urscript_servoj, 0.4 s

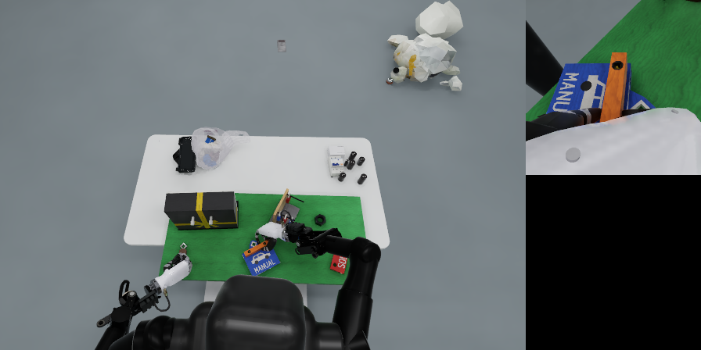R joints 81 -18 -34 79 -51 -4 6, 336 -7 85, -54 58 -60, 79 60 -13, 18, tips -55 116 184, -63 160 203, -63 120 151, -83 124 141, -103 129 132. L joints 26 36 -76 -87 -126 41 14, 272 324 66, 63 19 -76, 18 -98 -11, 39, tips 36 109 188, 38 183 198, 43 126 147, 64 131 139, 85 135 132. Camera 34 -18 1286, 47 1 -88, 4 -100 1
servoj([1.4167, -0.3195, -0.5854, 1.3820, -0.8956, -0.0739, 0.1003]) # right
rq_move(206) # right
set_thumb([-0.055, 0.116, 0.184]) # right
set_index([-0.063, 0.160, 0.203]) # right
set_middle([-0.063, 0.120, 0.151]) # right
set_ring([-0.083, 0.124, 0.141]) # right
set_little([-0.103, 0.129, 0.132]) # right
servoj([0.4621, 0.6305, -1.3205, -1.5171, -2.1912, 0.7236, 0.2382]) # left
rq_move(146) # left
set_thumb([0.036, 0.109, 0.188]) # left
set_index([0.038, 0.183, 0.198]) # left
set_middle([0.043, 0.126, 0.147]) # left
set_ring([0.064, 0.131, 0.139]) # left
set_little([0.085, 0.135, 0.132]) # left

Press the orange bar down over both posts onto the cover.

servoj([1.4187, -0.1862, -0.6075, 1.1014, -1.1114, 0.0999, 0.4891]) # right
rq_move(255) # right
rq_move(131) # left
set_thumb([0.036, 0.110, 0.188]) # left
set_middle([0.043, 0.126, 0.146]) # left
